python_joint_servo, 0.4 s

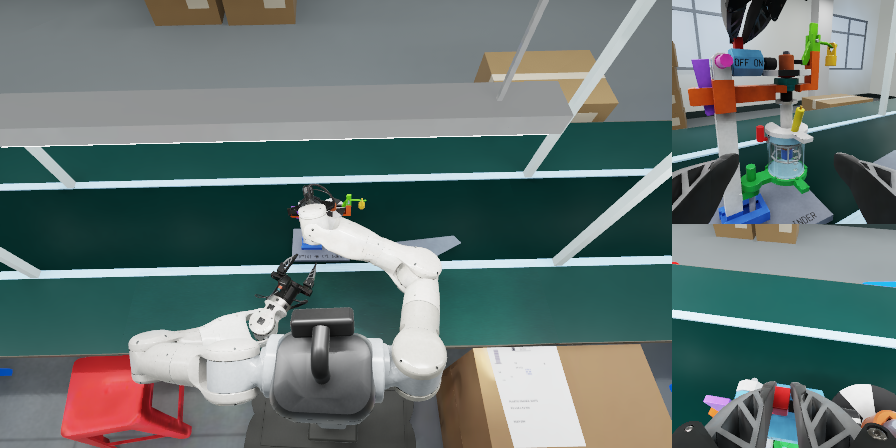R joints -22 -76 21 -92 108 30 -78, 562 55 315, 75 12 -65, 16 -99 0, 13. L joints 64 -26 -7 -121 -38 -23 39, 389 75 212, 86 -50 -6, -50 -87 1, 70. Camera -152 -30 1395, 50 0 -86, -2 -100 -1
right.servo_j([-0.376, -1.321, 0.364, -1.600, 1.883, 0.531, -1.356])
right.gripper.move(0.013)
left.servo_j([1.117, -0.456, -0.124, -2.106, -0.659, -0.410, 0.675])
left.gripper.move(0.070)

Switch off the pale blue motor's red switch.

right.servo_j([-0.375, -1.320, 0.359, -1.604, 1.882, 0.532, -1.347])
right.gripper.move(0.028)
